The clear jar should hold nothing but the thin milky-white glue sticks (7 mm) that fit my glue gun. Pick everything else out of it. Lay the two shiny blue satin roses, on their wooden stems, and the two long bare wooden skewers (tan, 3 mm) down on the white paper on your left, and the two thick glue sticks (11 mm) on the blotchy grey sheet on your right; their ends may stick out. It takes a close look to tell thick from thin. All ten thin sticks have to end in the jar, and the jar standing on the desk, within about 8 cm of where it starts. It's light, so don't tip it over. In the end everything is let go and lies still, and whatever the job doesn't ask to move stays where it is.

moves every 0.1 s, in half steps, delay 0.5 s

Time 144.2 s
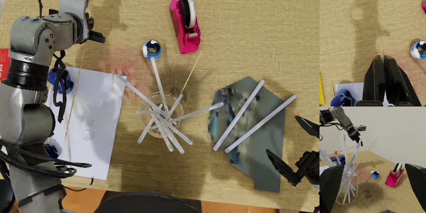C578 R561608260428489568569492572078e578599189 L465633330514579560597500477002e449599264

L495532488492492502498
L493534487491490504498
L493532487491490504498
L492530485492492502498
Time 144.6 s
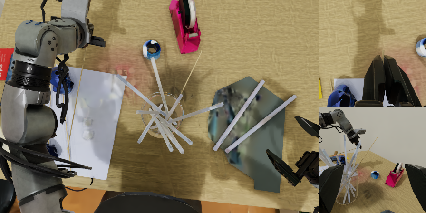C578 R561608260428489568569492572078e578599189 L463638329509581557598501482002e449601264

L489532483492492502498
L491530484492492502498
L492528485493492505498
L492530485491492504498
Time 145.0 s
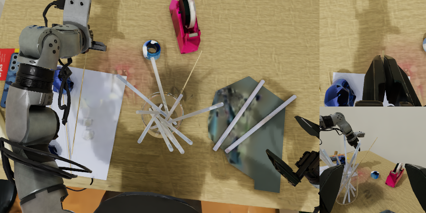C578 R561608260428489568569492572078e578599189 L461643327505584554599502488002e449604264

L492532482492492502498
L492530485492492502498
L495520488495494502498
L496516491496494503498
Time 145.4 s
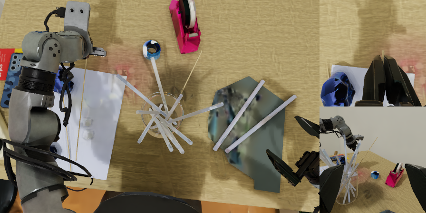C578 R561608260428489568569492572078e578599189 L459648324500587550600504493002e449607263

L491526486496494503498
L492530485496494503498
L494528485496494503498
L491526486496494503498
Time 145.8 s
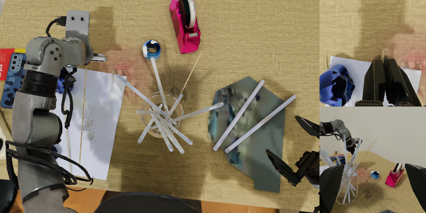C578 R561608260428489568569492572078e578599189 L458653321496589545600505498002e448610263

L492528485496494503498
L493528483496494503498
L495520488496494503498
L499518490
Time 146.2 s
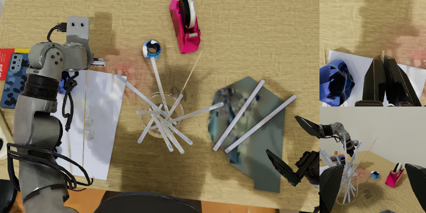C578 R561608260428489568569492572078e578599189 L456658319493590542600507502002e448612262

L497522489499496502498
L496524486
L499520490501496503498
L498516492e501524489
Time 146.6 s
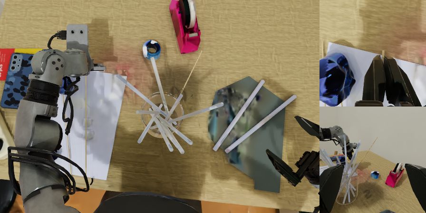C578 R561608260428489568569492572078e578599189 L454662316490591539599508506002e446615261

L498516492501496503498
L493514492
L489512494502496505498
L493510496
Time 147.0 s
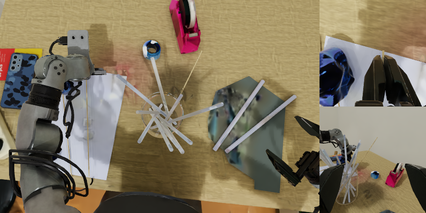C578 R561608260428489568569492572078e578599189 L454666314488592538599509508002e446618259

L495510497
L496510495
L496512495503498504498
L497512494
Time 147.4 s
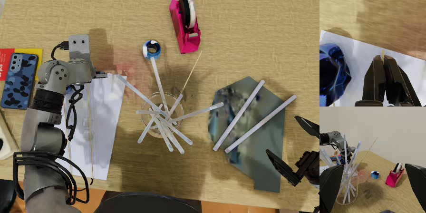C578 R561608260428489568569492572078e578599189 L454669313488592538599509510002e446621258

L496512495
L497510496
L497512496503500504498
L497512494
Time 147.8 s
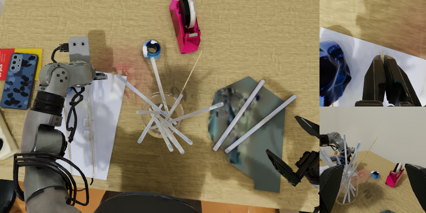C578 R561608260428489568569492572078e578599189 L453670312487592538599510512002e446622257

L498512495500500504498
L497512496
L494514494500498504498
L494510494
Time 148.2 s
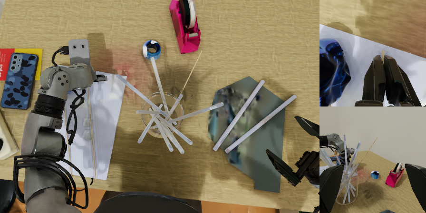C578 R561608260428489568569492572078e578599189 L453672311485591538599510513002e445624256

L497508496501500503515
L501504498501500503515
L499504497501500503511
L497504496
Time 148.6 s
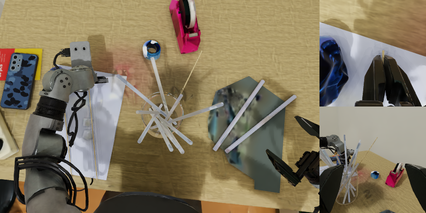C578 R561608260428489568569492572078e578599189 L453674311485591539598510514002e445625255

L496504498
L496502498
L496502498
hold
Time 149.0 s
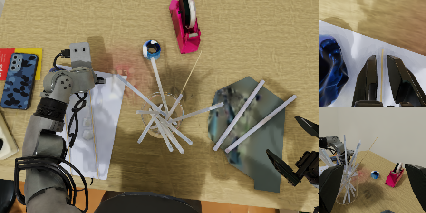C578 R561608260428489568569492572078e578599189 L453674311484591539598511515014e445625255

hold
hold
hold
L501490494
